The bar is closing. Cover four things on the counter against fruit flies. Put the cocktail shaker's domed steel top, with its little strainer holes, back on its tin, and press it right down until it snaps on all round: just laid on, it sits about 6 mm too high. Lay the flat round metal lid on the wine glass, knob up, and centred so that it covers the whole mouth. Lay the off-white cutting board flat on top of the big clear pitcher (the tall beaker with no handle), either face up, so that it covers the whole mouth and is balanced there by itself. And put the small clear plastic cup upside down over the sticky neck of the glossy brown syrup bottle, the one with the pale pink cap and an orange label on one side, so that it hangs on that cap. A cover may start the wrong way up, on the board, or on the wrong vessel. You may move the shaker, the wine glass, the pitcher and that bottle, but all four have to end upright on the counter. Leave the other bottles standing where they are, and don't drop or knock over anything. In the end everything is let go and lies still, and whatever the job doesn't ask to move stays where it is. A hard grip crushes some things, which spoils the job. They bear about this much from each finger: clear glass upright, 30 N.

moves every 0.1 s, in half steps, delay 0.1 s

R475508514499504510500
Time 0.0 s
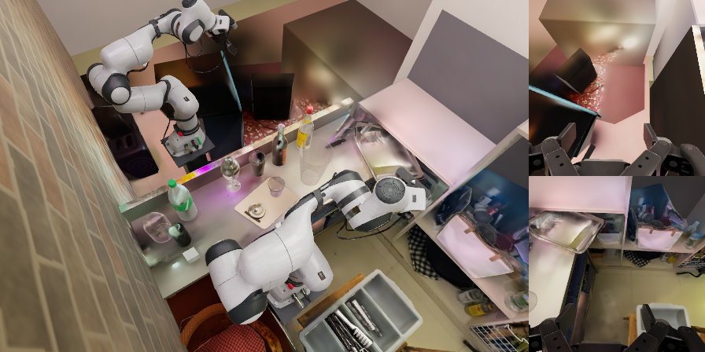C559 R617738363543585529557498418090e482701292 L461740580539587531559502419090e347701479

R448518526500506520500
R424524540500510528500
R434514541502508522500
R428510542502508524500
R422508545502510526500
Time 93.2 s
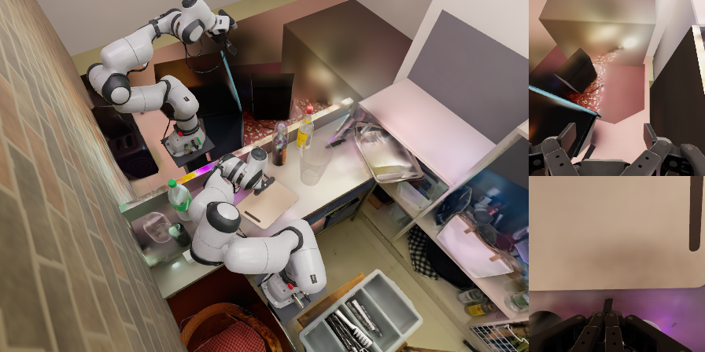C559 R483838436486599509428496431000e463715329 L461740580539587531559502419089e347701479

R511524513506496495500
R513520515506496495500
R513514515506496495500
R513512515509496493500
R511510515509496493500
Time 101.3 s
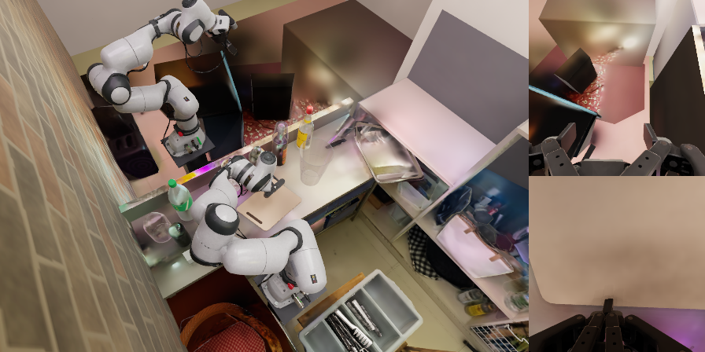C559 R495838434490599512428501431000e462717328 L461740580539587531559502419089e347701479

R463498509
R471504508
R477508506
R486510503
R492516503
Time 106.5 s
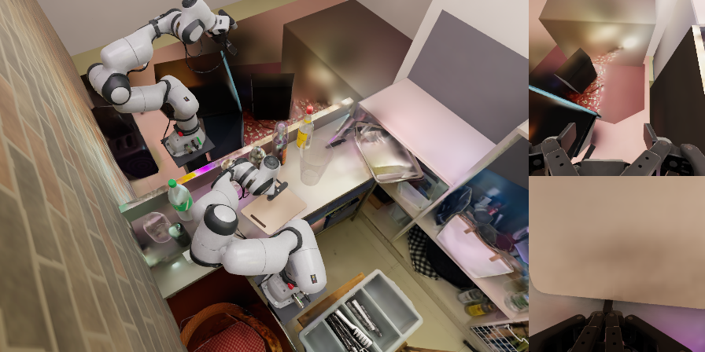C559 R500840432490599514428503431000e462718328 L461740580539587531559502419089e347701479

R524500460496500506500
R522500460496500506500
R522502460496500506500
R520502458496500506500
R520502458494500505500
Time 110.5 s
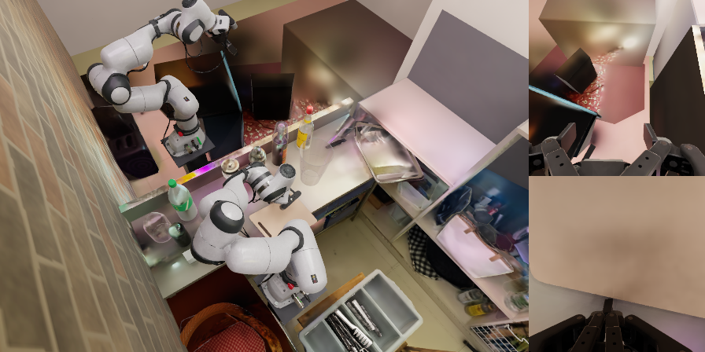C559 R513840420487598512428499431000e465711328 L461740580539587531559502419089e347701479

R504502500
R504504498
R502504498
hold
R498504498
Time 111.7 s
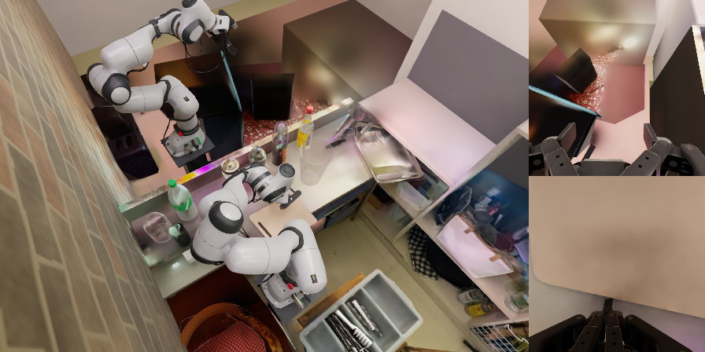C559 R514840420489599512427500431000e465712328 L461740580539587531559502419089e347701479

R503424494497502510500
R509420485494506518500
R535442461490512527500
R557462443485518537500
R568480432480522544500
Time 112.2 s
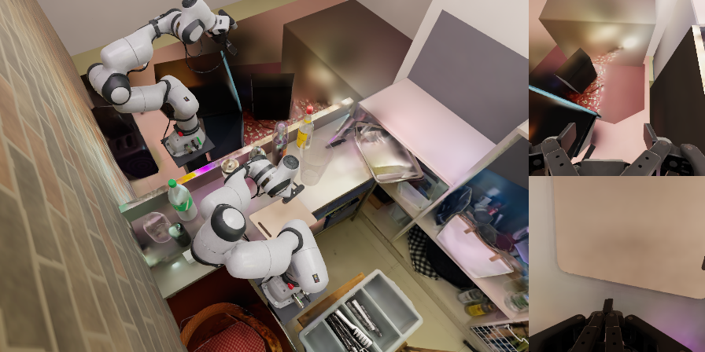C559 R517828421486599510425496434000e467709326 L461740580539587531559502419089e347701479

R572490430480524550500
R546494450486516545500
R544494456490514549540
R542490455490514551540
R525490466494510542539
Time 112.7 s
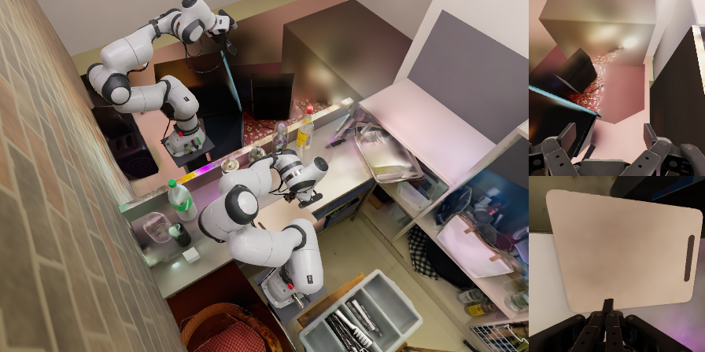C559 R532827410469595500419474448008e475702341 L461740580539587531559502419089e347701479

R531486469496514546525
R533484467496516548511
R534482457493518554500
R536482455495522556500
R528480454499524558500
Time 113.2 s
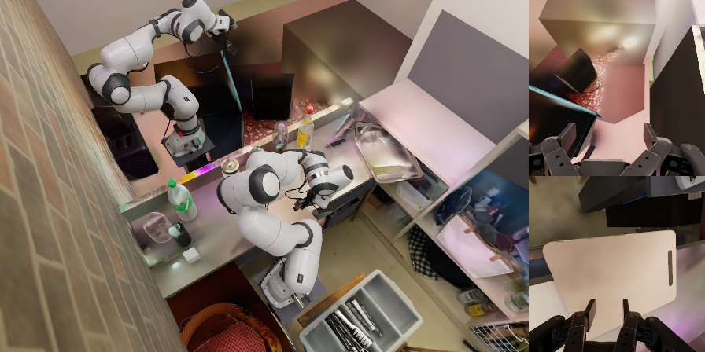C559 R543826399450586495420452464040e491695358 L461740580539587531559502419089e347701479

R520478454503526556500
R510476453505526555500
R504476450508528553500
R502476450508528551500
R504476450508528549500
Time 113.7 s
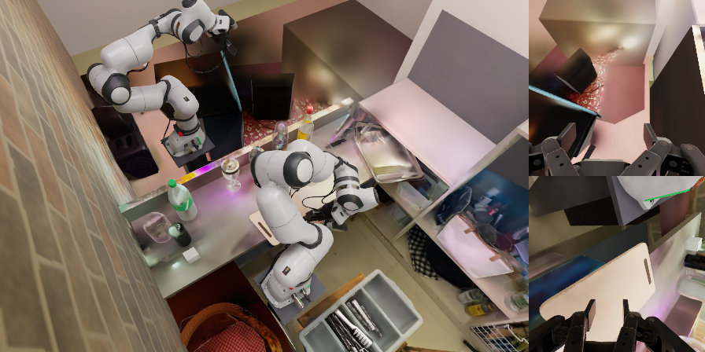C559 R549826384426568501433427486040e516693374 L461740580539587531559502419089e347701479

R508478451508528547500
R514480451508528543500
R522490458510526543500
R527504462511524541500
R532524479511522541500
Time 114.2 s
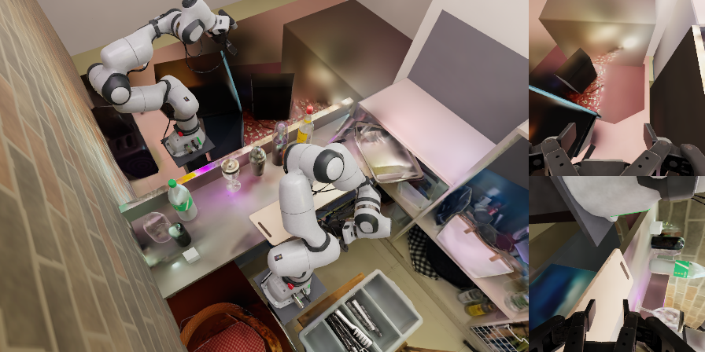C559 R550823372412544517456410503040e542698383 L461740580539587531559502419089e347701479

R535540491513520541500
R535556511515516541500
R536564527519514536500
R535564537520512528500
R534558545522512520500
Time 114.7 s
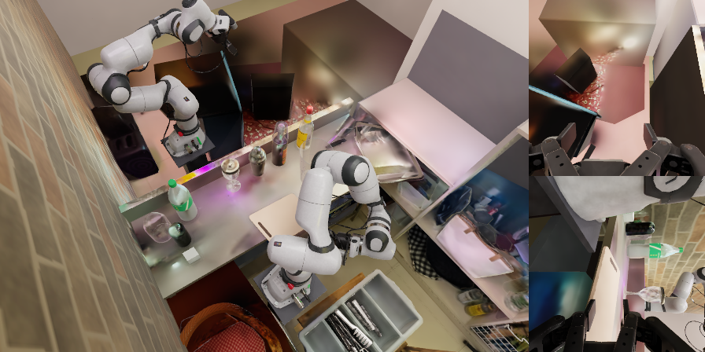C559 R553829369406518529484402510040e567718390 L461740580539587531559502419089e347701479

R532548549523512512500
R530536551524512506500e525574510
R530528549522512502500e513558509
R528522547522510498500
R526522542522510496500
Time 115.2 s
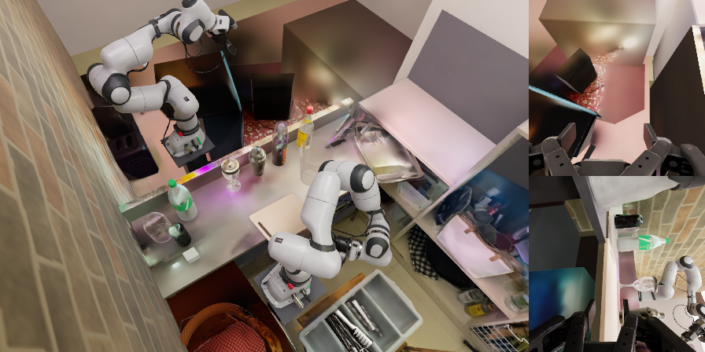C559 R555836372406504534499401510040e576736392 L461740580539587531559502419089e347701479

R526520542522510496500
R526518542522512496500e508536503
R528516543522512496500e506536503
R527512538521512494500
R525510532521510490500
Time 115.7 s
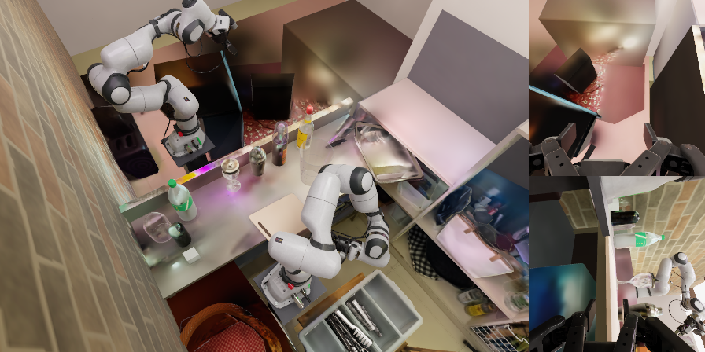C559 R556839374407499536505401509040e577743393 L461740580539587531559502419089e347701479

R524506530521508488500
R521502532521508488500
R521500534521508488500
R521500534521508486500
R520498528517506487500
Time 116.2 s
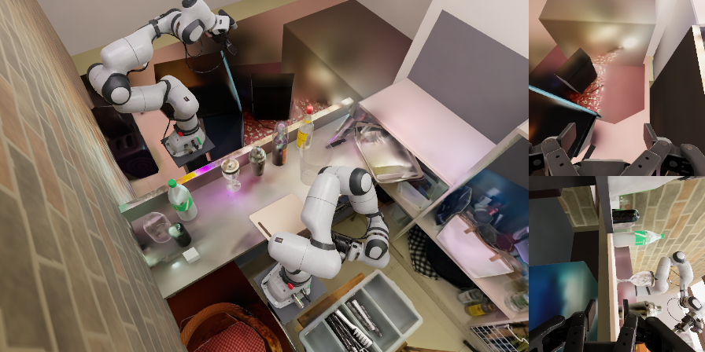C559 R557841375407498537505400507040e577746394 L461740580539587531559502419089e347701479

R515496517513504491500
R507492511506504495500
R501492506
R497494506
R498494504
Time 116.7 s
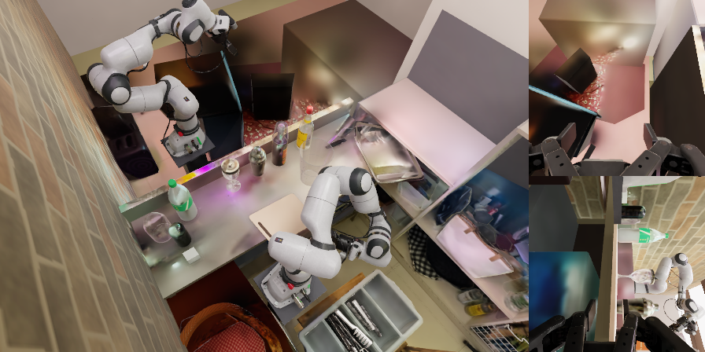C559 R559841378408500539500400500040e577745393 L461740580539587531559502419089e347701479

R496494504
R496494502
R494496499
R494498497
R496500498
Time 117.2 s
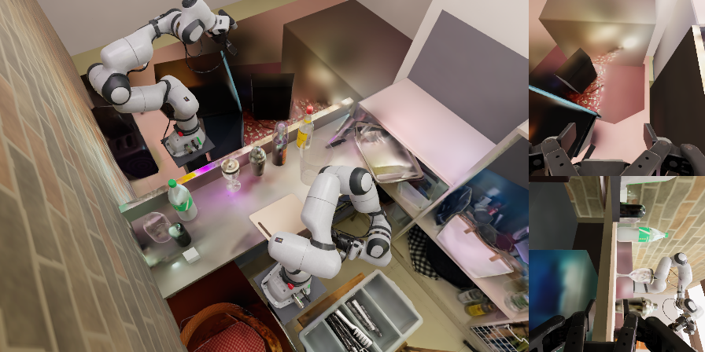C559 R559840378408499540500400499040e577744393 L461740580539587531559502419089e347701479

hold
R500504500
R500504500
R500504500
hold
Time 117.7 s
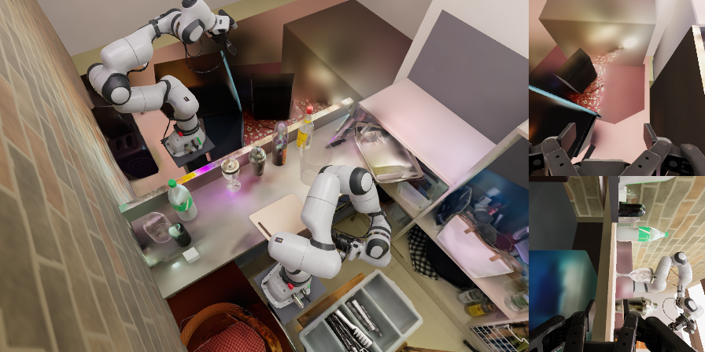C559 R559840378408500540500400499040e577744393 L461740580539587531559502419089e347701479

hold
hold
hold
R477502510
R460502517
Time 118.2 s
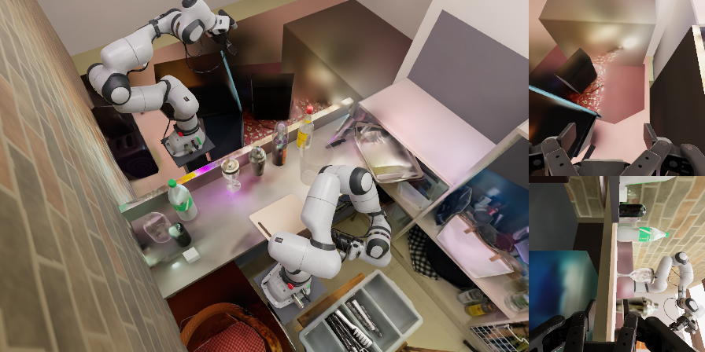C559 R559840378408500540500400500040e577744393 L461740580539587531559502419089e347701479

R456502518
R452500520e460496523
R456500518e460496521
R463500515
R471500512
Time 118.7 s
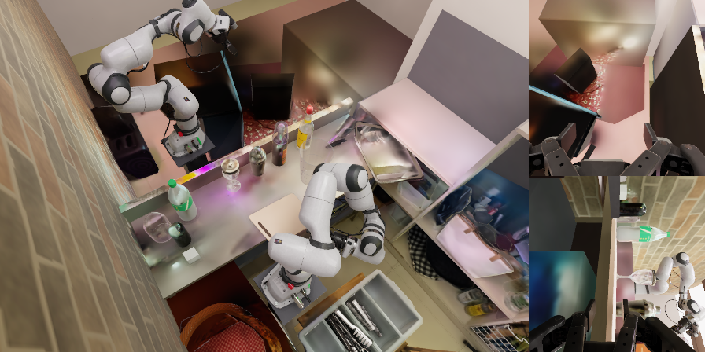C559 R553841381408500539501400500040e573743395 L461740580539587531559502419089e347701479

R477500510
R481500510
R483500511
R481500510
R481500510
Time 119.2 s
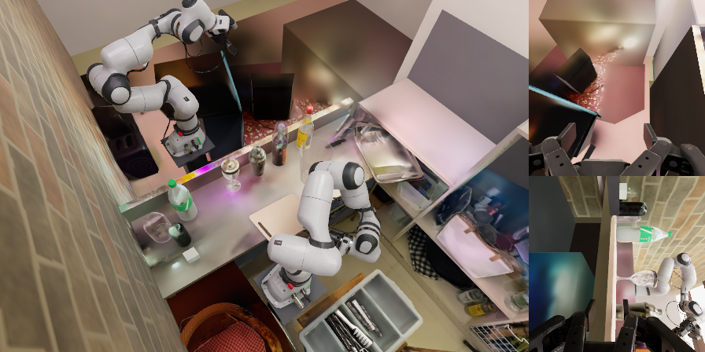C559 R548840383408499539501400500040e569742397 L461740580539587531559502419089e347701479

R485500507
R490500505
R496500504
hold
hold
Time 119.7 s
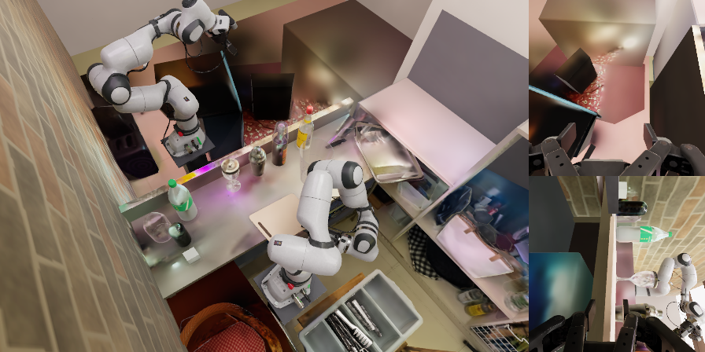C559 R546840384408500539501400500040e568741398 L461740580539587531559502419089e347701479

R500502502500500500460
R498502502500500500460
R498500500500500500461
R498500500500500500479
R498500500500500500491
